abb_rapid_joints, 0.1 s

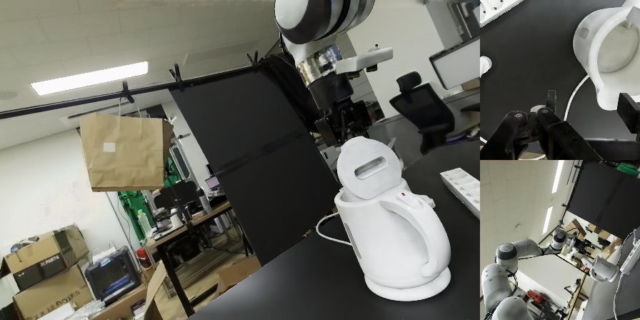R joints 20 31 -13 -93 8 124 -4, 682 107 234, 2 -1 -100, -14 99 -1, 67. Camera 307 507 326, 93 -37 0, -34 -84 -42
MoveAbsJ [19.7,31.3,-12.8,-93.0,7.6,124.4,-3.9], vmax, fine, tool0;
g_MoveTo 66.6;

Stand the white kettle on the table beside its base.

MoveAbsJ [19.6,33.2,-12.2,-91.9,8.3,124.3,-3.7], vmax, fine, tool0;
g_MoveTo 66.3;
